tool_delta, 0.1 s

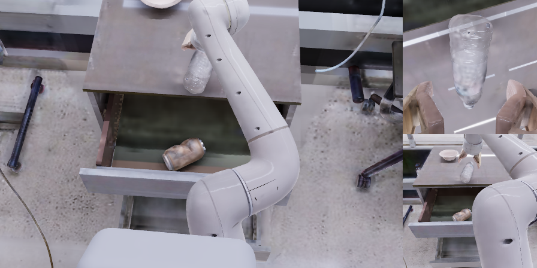R 11 1034 809, -11 94 32, -93 -20 29, 103. Camera 1121, 0 88 48, 100 0 0

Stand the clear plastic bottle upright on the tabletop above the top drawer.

R498501507500500500501
